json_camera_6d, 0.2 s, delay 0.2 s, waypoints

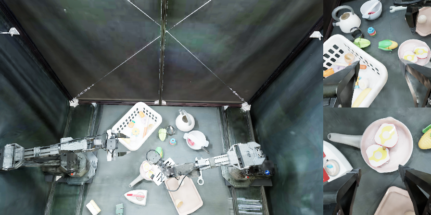R -34 358 1108, -49 30 82, 59 -58 56, 58. L -174 193 1050, 82 9 56, 6 97 -25, 62. Camera 1247, 3 -45 -89
{"right": {"position": [-0.034, 0.358, 1.108], "rotation": [-0.643, -0.758, -0.114, 0.586, -0.582, 0.564], "gripper": 0.058}, "left": {"position": [-0.174, 0.193, 1.050], "rotation": [0.563, -0.244, -0.789, 0.064, 0.965, -0.253], "gripper": 0.062}}

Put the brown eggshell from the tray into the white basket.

{"right": {"position": [0.003, 0.413, 1.083], "rotation": [-0.672, -0.740, 0.029, 0.643, -0.564, 0.518], "gripper": 0.057}, "left": {"position": [-0.184, 0.162, 1.060], "rotation": [0.711, -0.160, -0.684, 0.024, 0.979, -0.205], "gripper": 0.062}}
